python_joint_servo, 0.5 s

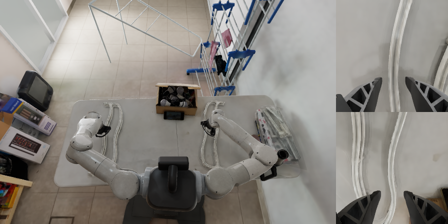R joints -6 -22 -4 -106 -36 -41 62, 444 -289 160, 26 -3 -97, 8 100 -1, 36. L joints 163 31 -120 -66 -116 51 -3, 410 500 68, 4 0 -100, 9 -100 0, 35. Camera -118 38 1333, 50 -2 -87, 0 -100 2
right.servo_j([-0.109, -0.387, -0.076, -1.845, -0.633, -0.724, 1.074])
right.gripper.move(0.036)
left.servo_j([2.843, 0.535, -2.088, -1.144, -2.031, 0.887, -0.060])
left.gripper.move(0.035)

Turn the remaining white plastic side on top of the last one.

left.servo_j([2.789, 0.508, -2.083, -1.182, -2.026, 0.915, -0.034])
left.gripper.move(0.036)
